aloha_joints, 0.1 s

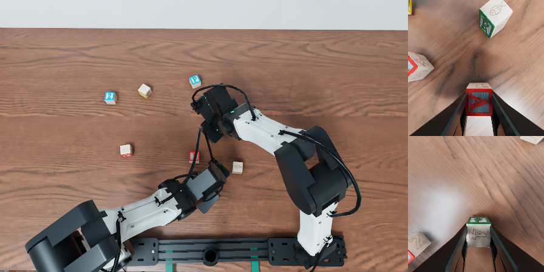R joints 33 117 72 -21 -6 -13, 373 6 29, 28 30 -91, 72 -69 -1, 30. L joints -56 85 32 -13 -4 -10, 176 16 28, 29 -29 -91, -70 -72 0, 30. Camera 27 24 892, 34 0 -94, 0 -100 0
[-0.986, 1.491, 0.565, -0.219, -0.062, -0.182, 0.33, 0.578, 2.048, 1.257, -0.372, -0.103, -0.220, 0.33]

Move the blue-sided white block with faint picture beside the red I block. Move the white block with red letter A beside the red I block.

[-0.985, 1.492, 0.564, -0.220, -0.061, -0.180, 0.01, 0.578, 2.046, 1.256, -0.374, -0.104, -0.220, 0.00]
